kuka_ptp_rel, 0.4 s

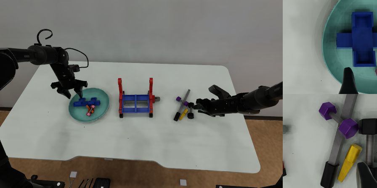R joints -10 119 -46 -91 -29 101, 360 -249 64, 35 42 -84, -12 -87 -49, 22. L joints 2 123 -82 1 57 -6, 383 316 96, -10 -1 -99, 12 -99 0, 47. Camera 10 -9 658, 58 3 -82, 6 -100 0

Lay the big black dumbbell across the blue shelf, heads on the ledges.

R: PTP_REL {A1 -1.55, A2 1.31, A3 -1.65, A4 -2.33, A5 -1.46, A6 1.50}
R: GRIP(22.9)
L: GRIP(46.6)
